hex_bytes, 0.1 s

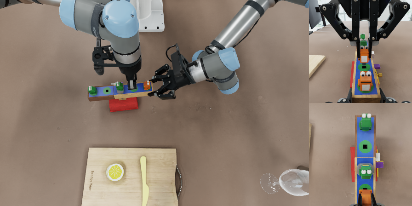R -52 650 357, 3 100 1, -11 0 99, 18. L 10 706 365, -85 51 -10, -11 1 99, 49. Camera 803, 4 92 39, 100 -4 0

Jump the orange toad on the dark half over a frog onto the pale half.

800800800800800800FF0800800800800800800E6E
